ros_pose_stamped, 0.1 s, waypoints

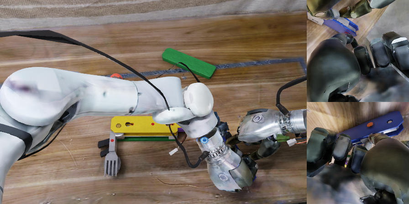R 385 -247 60, -17 18 -97, -72 -69 0, 0, tips -3 -155 237, -5 -159 236, 5 -144 145, 30 -140 147, 46 -147 132. L 342 -230 60, 30 -68 -68, -95 -24 -18, 0, tips -37 163 223, -40 169 226, -22 150 141, 1 149 140, 15 160 128. Camera 29 42 881, 57 -9 -82, -15 -99 0
right_pose: {position: {x: 0.3849, y: -0.2471, z: 0.0601}, orientation: {x: -0.911, y: 0.391, z: 0.117, w: 0.051}}
right_gripper: {position: 0.0000}
right_thumb: {thumb_x: -0.0030, thumb_y: -0.1547, thumb_z: 0.2367}
right_index: {index_x: -0.0051, index_y: -0.1590, index_z: 0.2362}
right_middle: {middle_x: 0.0047, middle_y: -0.1440, middle_z: 0.1453}
right_ring: {ring_x: 0.0298, ring_y: -0.1396, ring_z: 0.1467}
right_little: {little_x: 0.0464, little_y: -0.1471, little_z: 0.1325}
left_pose: {position: {x: 0.3420, y: -0.2297, z: 0.0595}, orientation: {x: 0.699, y: -0.591, z: 0.362, w: 0.177}}
left_gripper: {position: 0.0000}
left_thumb: {thumb_x: -0.0371, thumb_y: 0.1626, thumb_z: 0.2228}
left_index: {index_x: -0.0400, index_y: 0.1694, index_z: 0.2259}
left_middle: {middle_x: -0.0218, middle_y: 0.1497, middle_z: 0.1415}
left_ring: {ring_x: 0.0009, ring_y: 0.1490, ring_z: 0.1403}
left_little: {little_x: 0.0152, little_y: 0.1599, little_z: 0.1281}

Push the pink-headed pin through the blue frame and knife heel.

right_pose: {position: {x: 0.3842, y: -0.2480, z: 0.0654}, orientation: {x: -0.911, y: 0.393, z: 0.118, w: 0.049}}
right_thumb: {thumb_x: -0.0031, thumb_y: -0.1545, thumb_z: 0.2369}
right_index: {index_x: -0.0051, index_y: -0.1589, index_z: 0.2362}
right_little: {little_x: 0.0463, little_y: -0.1473, little_z: 0.1324}
left_pose: {position: {x: 0.3374, y: -0.2246, z: 0.0574}, orientation: {x: 0.700, y: -0.595, z: 0.354, w: 0.176}}
left_thumb: {thumb_x: -0.0375, thumb_y: 0.1619, thumb_z: 0.2235}
left_index: {index_x: -0.0399, index_y: 0.1690, index_z: 0.2257}
